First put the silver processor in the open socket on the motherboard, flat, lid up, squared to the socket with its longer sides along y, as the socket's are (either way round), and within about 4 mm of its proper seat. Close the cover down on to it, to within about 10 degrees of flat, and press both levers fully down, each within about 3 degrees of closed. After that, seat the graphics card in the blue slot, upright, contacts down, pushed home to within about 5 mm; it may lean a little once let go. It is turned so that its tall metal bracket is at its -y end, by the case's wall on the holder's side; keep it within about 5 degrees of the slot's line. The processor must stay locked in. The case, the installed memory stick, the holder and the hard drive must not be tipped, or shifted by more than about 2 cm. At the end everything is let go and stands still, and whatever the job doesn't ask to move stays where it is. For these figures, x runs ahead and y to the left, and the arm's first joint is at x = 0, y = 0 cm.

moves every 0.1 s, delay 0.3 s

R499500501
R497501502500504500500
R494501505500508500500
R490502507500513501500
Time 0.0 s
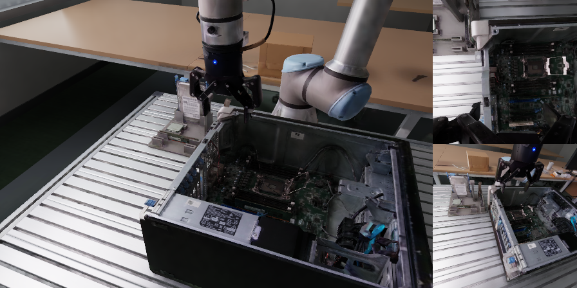C536 R509598395507600505592496460090

R487503510501516501500
R484503513501520501500
R482504517501523501500
R480504519501527501500
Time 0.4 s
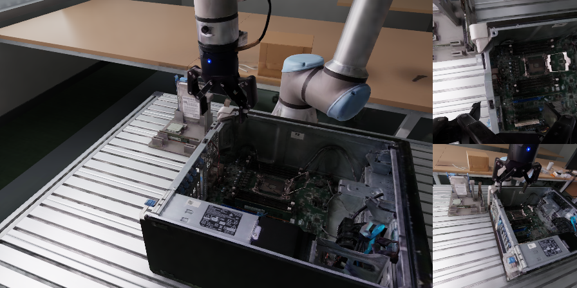C536 R507599397507600504587496450090

R478504521501530502500
R477505523501533502500
R476506526501535502500
R476505528501537501500
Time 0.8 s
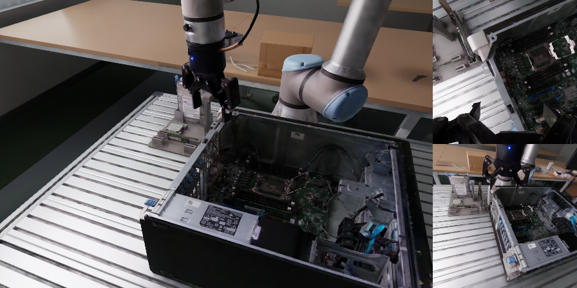C536 R500600403507600504568498426090

R475505530501538501500
R476506532501540502500
R476507534501541502500
R478506536501542502500
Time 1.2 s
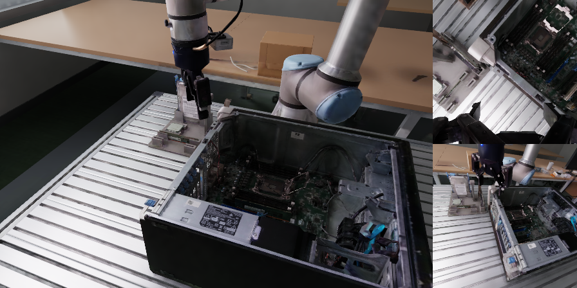C536 R491602412506600502529500404090

R478506537501542501500
R480506537501543501500
R481506538501543501500
R483507539501542501500
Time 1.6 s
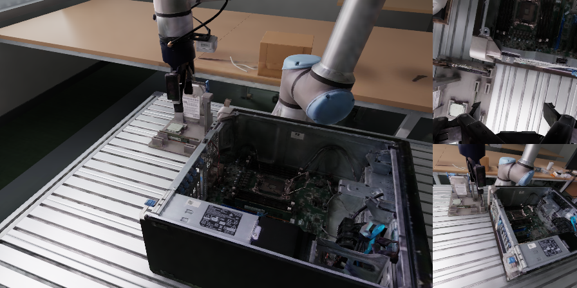C536 R483605424505600501477502403090

R485506539501542501500
R487506538501541501500
R489506538501540501500
R490506537501538501500
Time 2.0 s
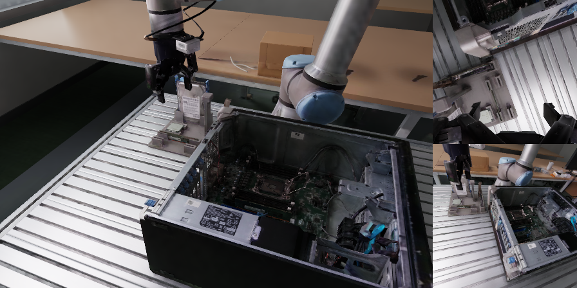C536 R476607438504600500430502429090

R491505536501536501500
R493504534501534501500
R495504532501532501500
R496504529501530501500
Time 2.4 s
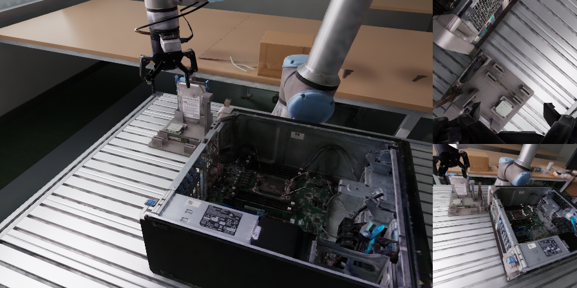C536 R472609452502600499404502472090

R497504526501526501500
R498503523500523501500
R499503519500519501500
R499502515500516501500
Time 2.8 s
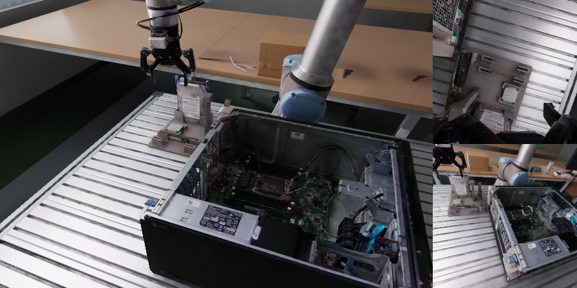C536 R470611463501600500401501512090

R499501511500511501500
R500500508500507500500
R500500504
hold
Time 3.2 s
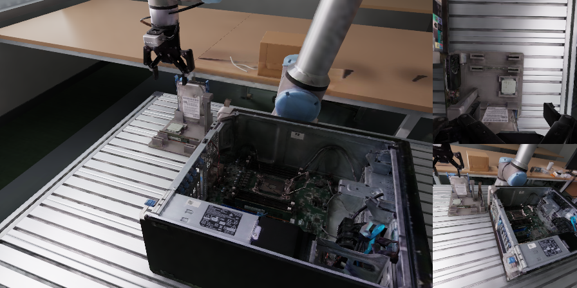C536 R469612469500600500406500534090

hold
hold
hold
R498507501
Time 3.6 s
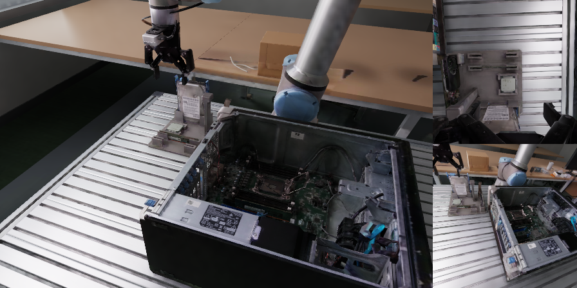C536 R469612471500600500408500538090

R495526501
R495551501
R499568499500499500500
R504571497
R508562496
R508541497
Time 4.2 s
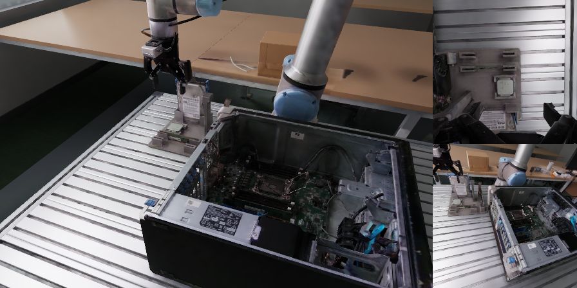C536 R468623471500600500408500539090

R505519498
R502505499
R501501499
hold
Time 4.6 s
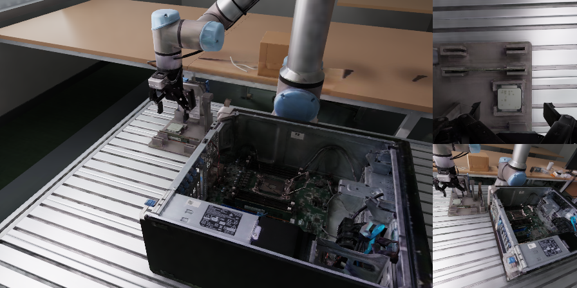C536 R469643471500600500407500538090

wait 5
R501505500500499500466
R500509500500500500466
R500510500500500500467
R500509500500500500484
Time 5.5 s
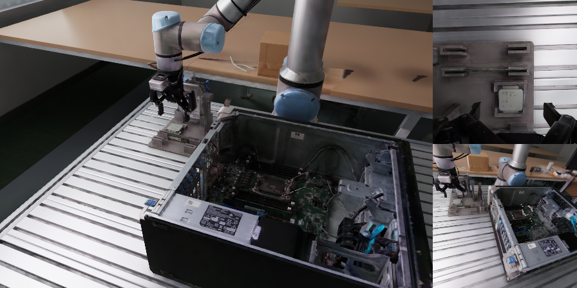C536 R470644470500600500407500538090

R500509500
R500509500
R499508500
R500507500
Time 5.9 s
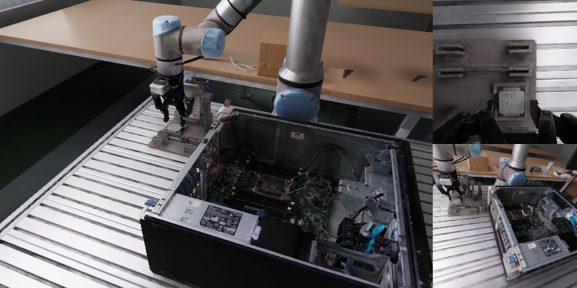C536 R470647470500600500407500537056

R500506500
R500504500
R499504500
R499503500
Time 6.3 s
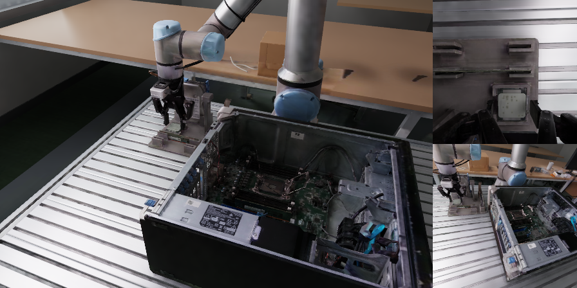C536 R470650470500600500407500537056

R500502500
hold
hold
R499500500500500500460
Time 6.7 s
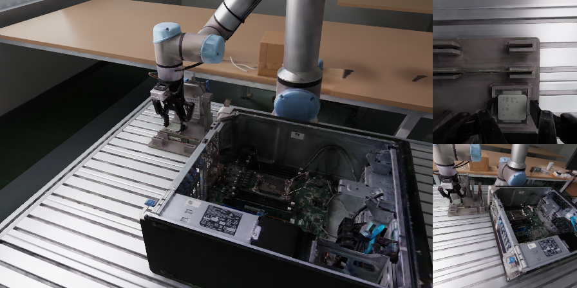C536 R470651470500600500407500537056

R499500500500500500460
R499500500500500500460
R499500500500500501460
R499500500500500501460
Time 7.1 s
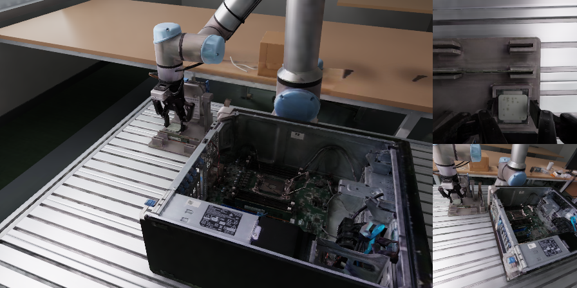C536 R470651470500600500407500537049

R500500500500500500460
hold
hold
hold
